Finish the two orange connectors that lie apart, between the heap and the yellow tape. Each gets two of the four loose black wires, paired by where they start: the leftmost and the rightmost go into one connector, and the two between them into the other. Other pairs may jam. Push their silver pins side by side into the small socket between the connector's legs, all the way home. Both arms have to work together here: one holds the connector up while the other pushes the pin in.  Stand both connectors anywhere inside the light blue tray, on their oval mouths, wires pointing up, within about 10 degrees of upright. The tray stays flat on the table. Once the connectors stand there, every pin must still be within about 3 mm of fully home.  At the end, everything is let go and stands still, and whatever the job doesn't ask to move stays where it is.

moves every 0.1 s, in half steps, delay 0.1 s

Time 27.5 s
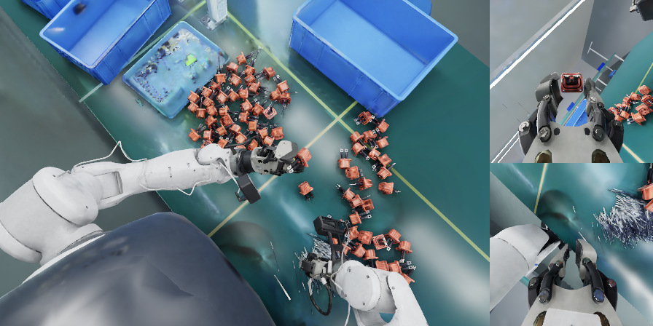C576 R541722234463591520590541485011e575634152 L537685295582445485542576451042e410698283

R504532464496488492500
R515544455496484486500
R512552445494482485500
R507532464496490492500
R506532465498490493500e494516482
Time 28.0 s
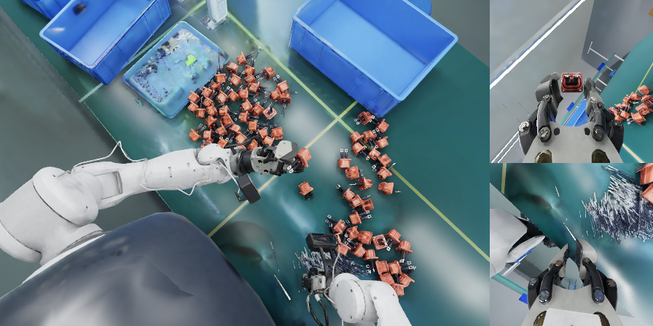C576 R545732224471595513595530496011e574635149 L537685295582445485542576451042e410698283

R515544458499484486500e494520479
R512552445496482483500
R504532464496488492500
R504532464496490492500
R515544458497484485500
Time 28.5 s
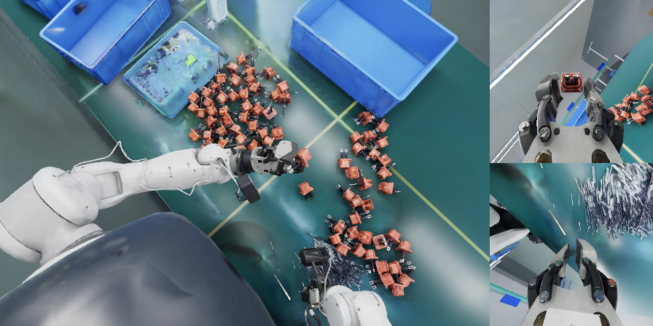C576 R549742215481598509598519508011e573638146 L537685295582445485542576451042e410698283

R510550448496484486500
R502532463496490492500
R503526469497492495500
R508526472498490493500
R506526471498492493500
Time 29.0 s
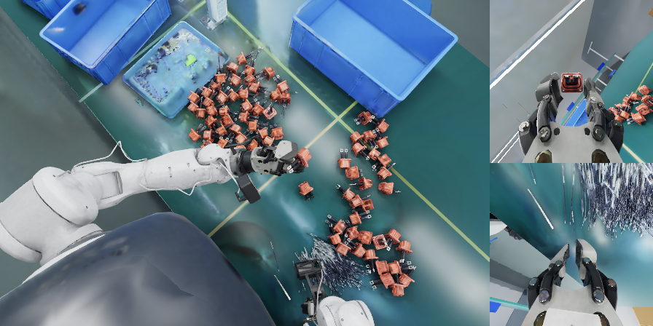C576 R552751206490599505598508519011e572640144 L537685295582445485542576451042e410698283

R504522477498494493500
R503516481498496496500
R500512484498496499500e495510491
R502512486500496497500
R503512487498496496500
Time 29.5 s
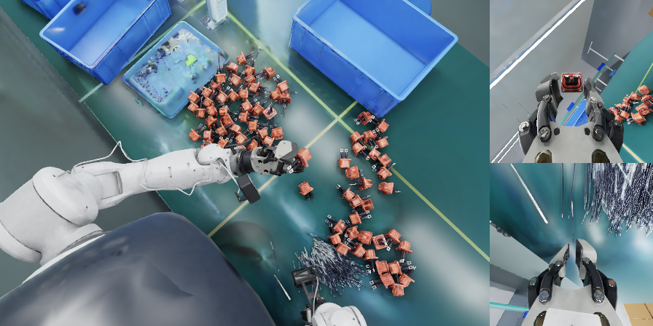C576 R554755202495600504597504525011e572641142 L537685295582445485542576451042e410698283

R503510490
R503512487498498496500
R502508491
R498504493
R498500499
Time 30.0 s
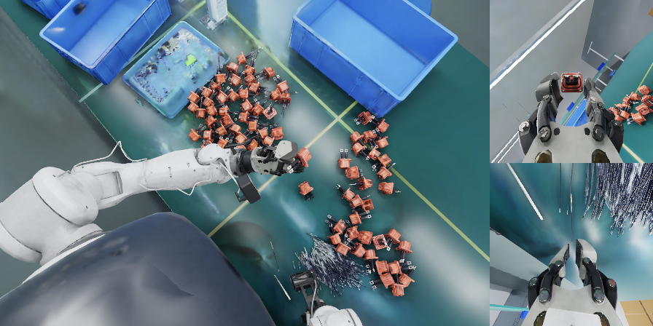C576 R555757200497600503596502526011e571642142 L537685295582445485542576451042e410698283

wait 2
R498512499
R498522499
R500518497
R500516497
R501516498
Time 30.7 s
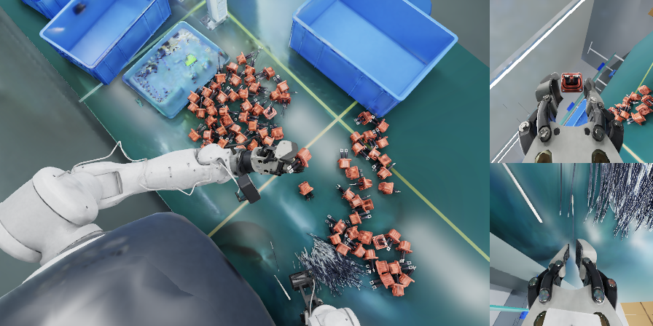C576 R554760200497600503596502526011e572643144 L537685295582445485542576451042e410698283

R501514498
R501512498
R501512498
R501512498
R501510498
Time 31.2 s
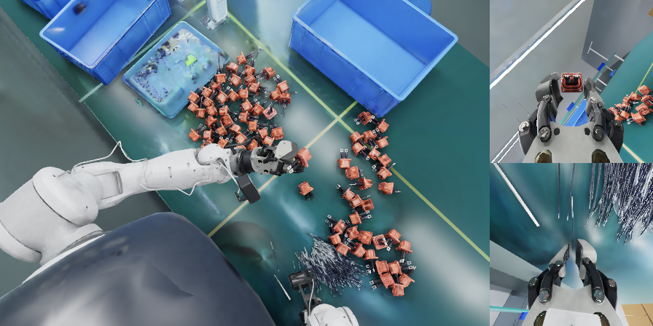C576 R554763199497600503596502526011e572645146 L537685295582445485542576451042e410698283

R501506498
R501504498
R500504500
R500504500
R501504498
R501504498
R500504500
R500504500
R501504498
R501504498
R500504500
R500504500
R501504498
R501506498
R500506500
R500506500500502500489
R500506497500502500489
R498502496
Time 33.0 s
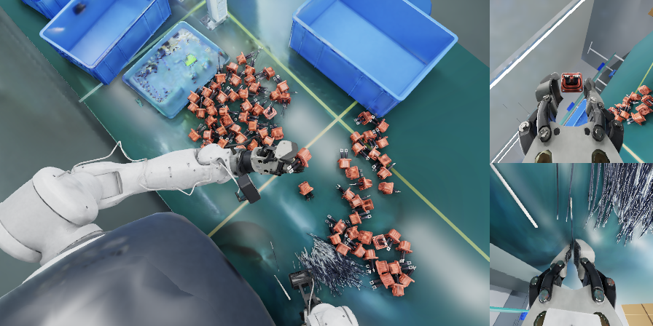C576 R554764200498600503597501526000e573645146 L537685295582445485542576451042e410698283

hold
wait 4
R500490497
R500478497
R502448504
R504426508
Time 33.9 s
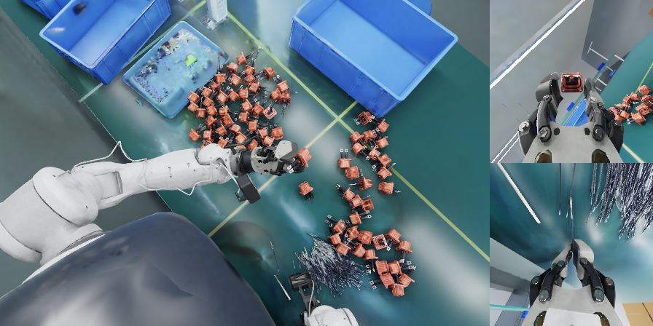C576 R554761198497600502597502525001e572644144 L537685295582445485542576451042e410698283

R504448511
R505480512
R503496505
R503496505
R503496505
R503496505
R505498504
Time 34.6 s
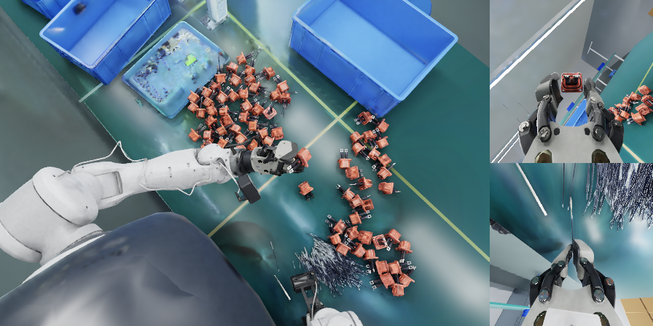C576 R554754199497600503597502525001e570641139 L537685295582445485542576451042e410698283

hold
hold
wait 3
R490470528502512510500
R480440559503522521500
R482424577506524524500
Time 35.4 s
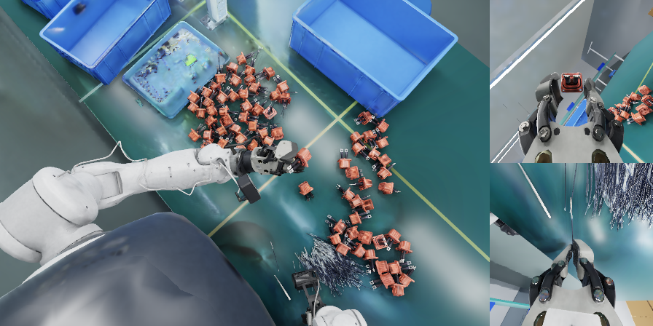C576 R552750202491600503598508519001e571640140 L537685295582445485542576451042e410698283

R484424575508526522500
R482426574506526521500
R482426574505526522500
R482426574505526522500
R484426572505526522500e507502519
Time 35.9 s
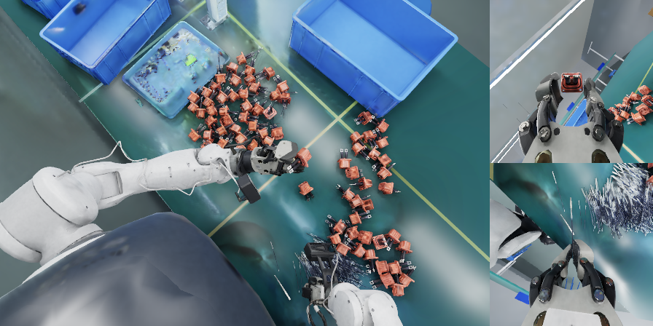C576 R545730220471595512595530496001e573637145 L537685295582445485542576451042e410698283

R482426571505524522500e507506519
R478430570505526525500
R478430570503526524500
R479430571505526522500
R478428573505526522500
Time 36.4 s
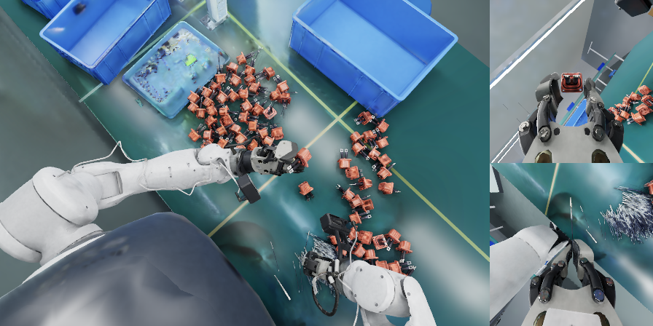C576 R538709240454585526581552474001e575636151 L537685295582445485542576451042e410698283

R479426571505526522500
R479426571506526524500
R479428571506526524500
R478430570503526524500e505516528
R476430569503526524500e504520529
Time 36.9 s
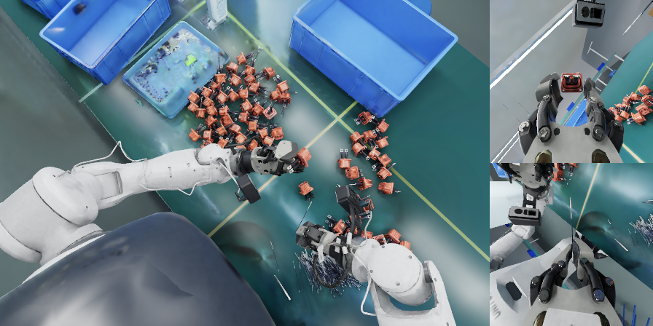C576 R532692257445573540561568460000e576635157 L537685295582445485542576451042e410698283

R473436569503524524500
R472444568505522522500
R473480551503512513500
R478510529
R480520517
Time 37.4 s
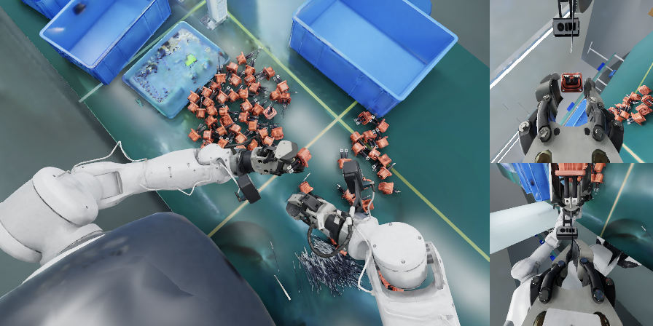C576 R526680274442563552542578453000e577639164 L537685295582445485542576451042e410698283

R484518513499502502500
R487516510
R488514508
R488514508
R488514508
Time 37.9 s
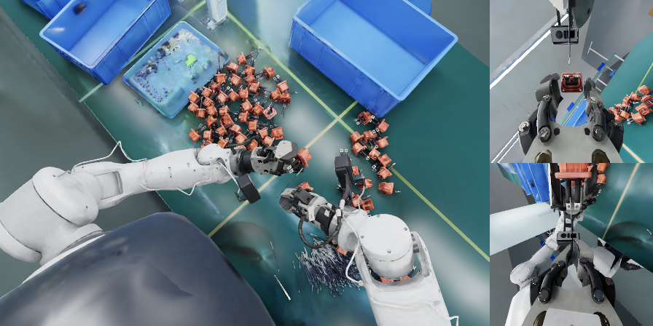C576 R523682277443562553541578453000e577640168 L537685295582445485542576451042e410698283

R488514508
R491512505
R496508502
R498506499
R498506499
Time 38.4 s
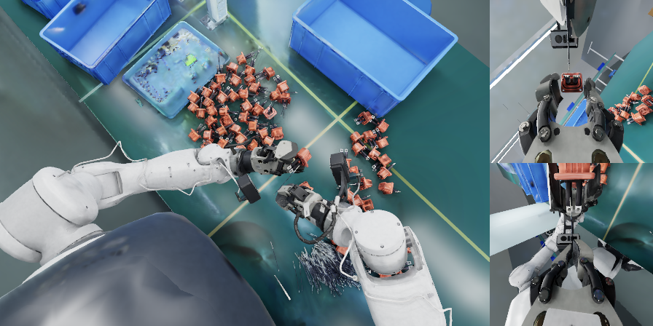C576 R522683278442562553541578453000e577641170 L537685295582445485542576451042e410698283

R497504497
R497504497
R498504499
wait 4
R496504505497502500500
R492510509493504499500
R491510511
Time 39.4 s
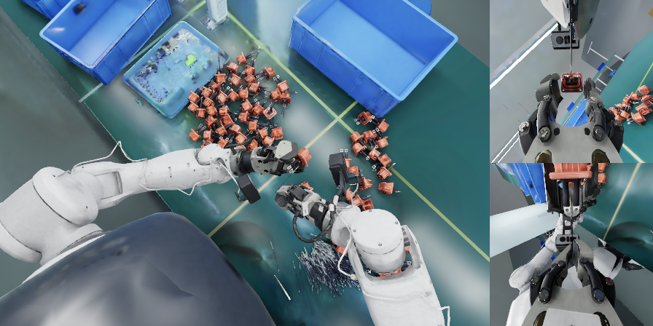C576 R521685278443563552541577451000e577641171 L537685295582445485542576451042e410698283

R495508512
R501506511
R505504509
R508502509
R508502509
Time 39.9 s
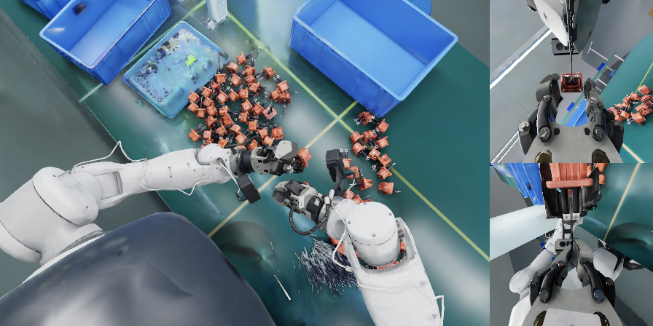C576 R521686281444564552540576449000e577642174 L537685295582445485542576451042e410698283

R509500511
R511500512
R512500513
R512500513
R508500509
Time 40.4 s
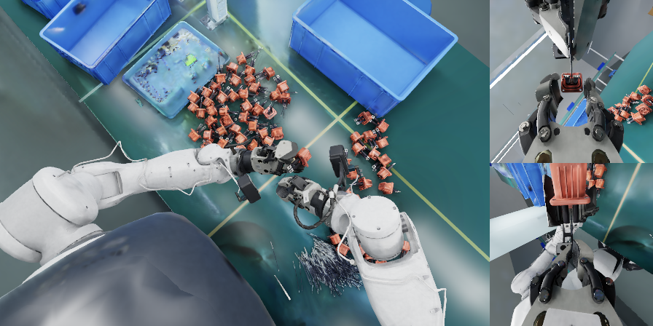C576 R523687284443564552540576449000e577642176 L537686296583446485542576451042e410698283

R509500508
R511500509
R509500508
R508500506
R506498505
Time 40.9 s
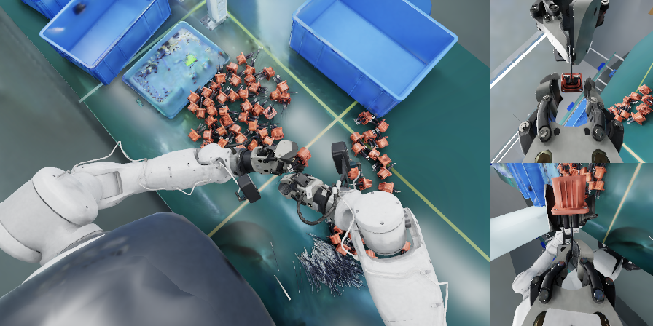C576 R524687285443564551540576449000e577642178 L537686296583446485542576451042e410698283

R507498504
R507498504
R506498502
hold
hold
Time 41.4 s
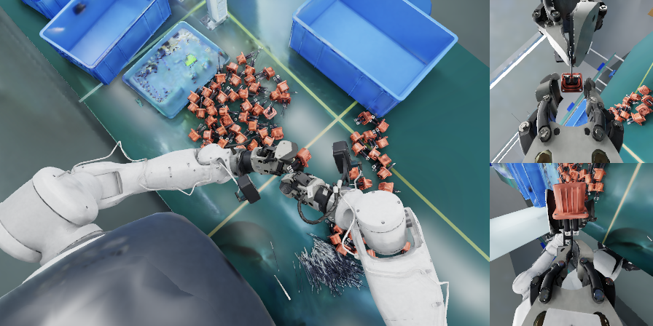C576 R524687285443564551540576449000e576641178 L537685295582445485542576451042e410698283

R502500501501500498514
R502500501501500498512
R500500500502500501508
hold
hold
hold
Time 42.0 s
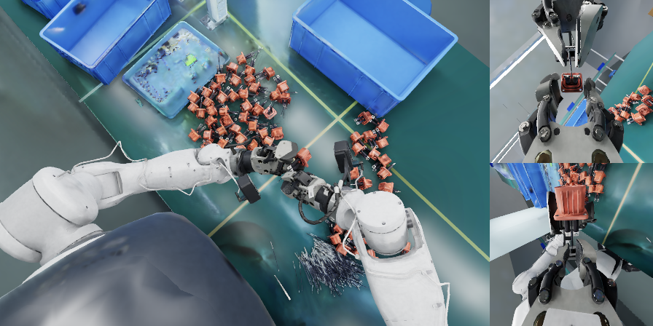C576 R525687286444564552541577450011e577641177 L537685295582445485542576451042e410698283

R502494494
R506488490
R521476476498498499500
R530464465
R531488453499490489500
R525516442500480482500
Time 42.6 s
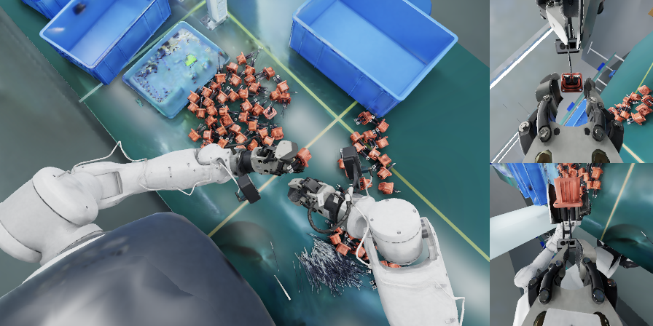C576 R530683278444566549545575451011e577639172 L537685295582445485542576451042e410698283

R515536439497478479500
R513542441497478479500
R506530458499482486500
R507536461497484485500
R505546454495480481500
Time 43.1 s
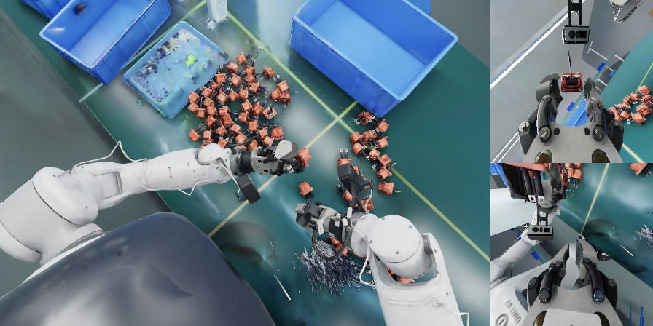C576 R533693265448576538565565459011e577636166 L537685295582445485542576451042e410698283

R502536463496484486500e499510492
R499540467499482486500e500514494
R497552463499478483500
R494546466496482486500
R495550469496484486500
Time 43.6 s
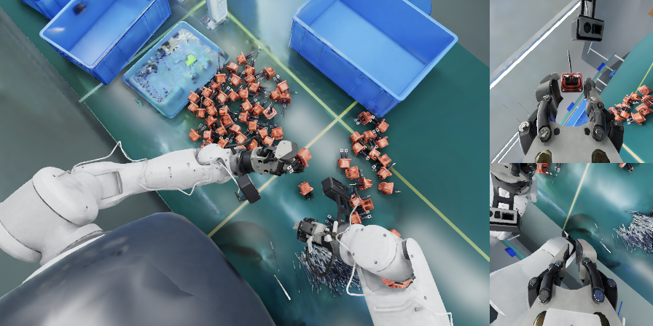C576 R534703257454584529579554469011e577637165 L537685295582445485542576451042e410698283

R493560468496480483500
R489556470496482486500
R488554471496482486500
R490562468497480485500
R488556471496482486500e499524507
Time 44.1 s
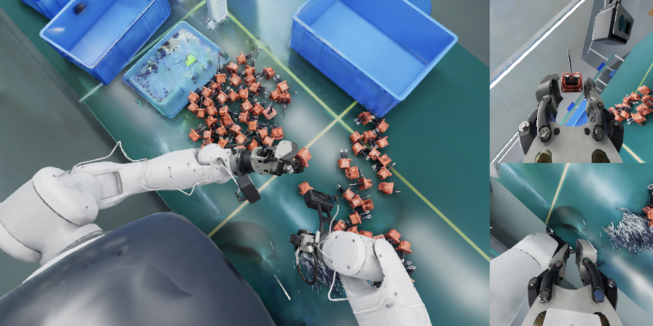C576 R534719249464591519590539483011e577639167 L537685295582445485542576451042e410698283

R488556471496482486500e498526509
R486562470497478485500
R488556471496480486500
R488556471496482486500
R490562471499480483500
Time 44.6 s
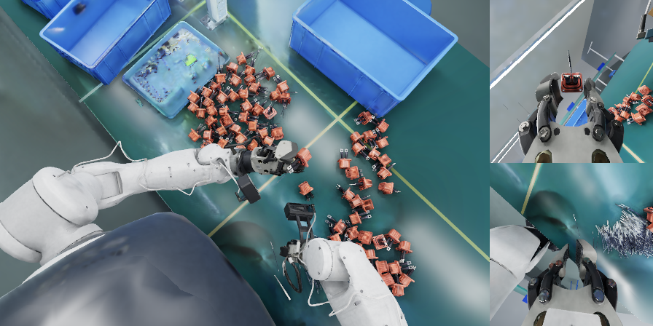C576 R533732242474596512596527496011e577643170 L537685295582445485542576451042e410698283

R487556468496482486500
R487556468496482486500
R490558471497482485500e495528519
R489554470496482486500e495530519
R488532480495490493500
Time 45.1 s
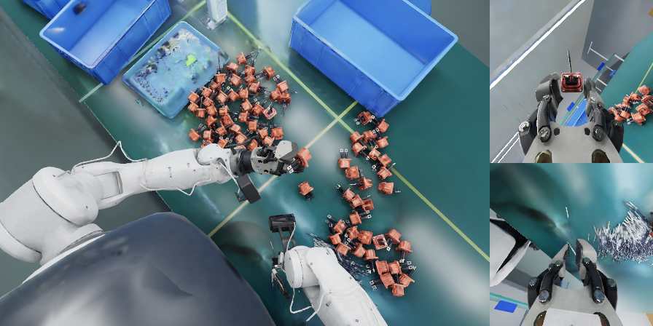C576 R532746236487599507599512512011e576647175 L537685295582445485542576451042e410698283

R492526485497492495500
R496528486499490492500
R494528485498492493500
R495522488497494495500
R496518492498494496500
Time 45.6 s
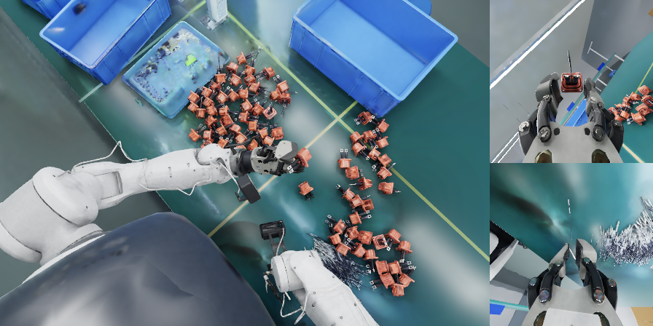C576 R530753232493600504598506519011e575650178 L537685295582445485542576451042e410698283

R498516493498494496500
R498516493500496497500
R498516493500496497500
R498516490498496496500
R497510495
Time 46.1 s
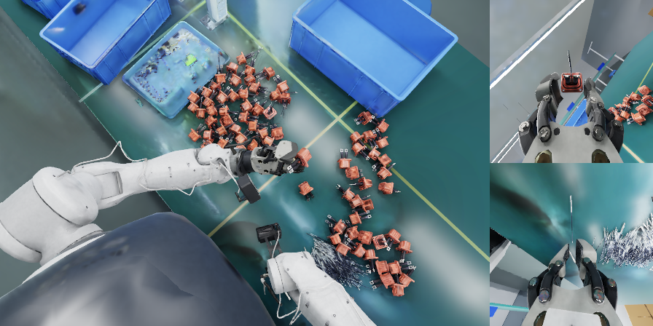C576 R530757230496600503597503524011e575651180 L537685295582445485542576451042e410698283

R498504496
R501502498
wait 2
R503516500
R503532500501498498500
R500532497
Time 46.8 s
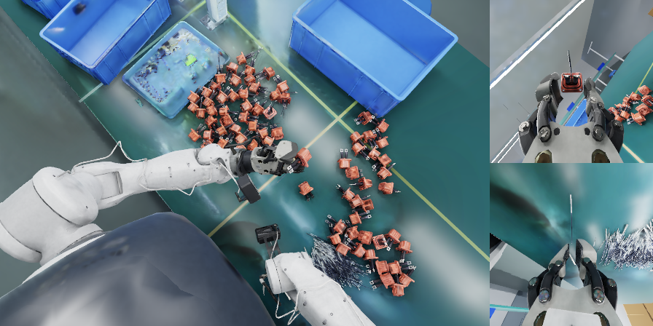C576 R531760230497600504597502524011e574653181 L537685295582445485542576451042e410698283

R498524496
R498518499
R498516499
R497508500
R497506500
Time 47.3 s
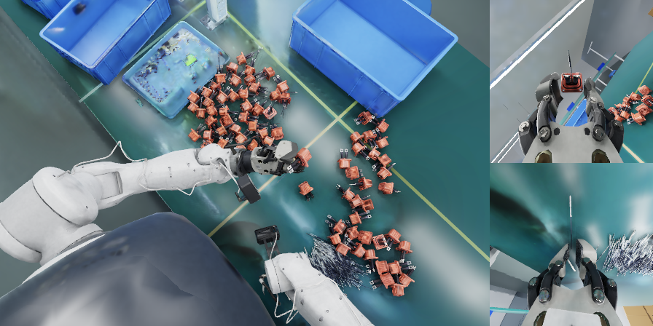C576 R531764230498600504597501525011e573655182 L537685295582445485542576451042e410698283

R497506500499500502488
R497506500499500502488
R497504497
R497502497
R497502497
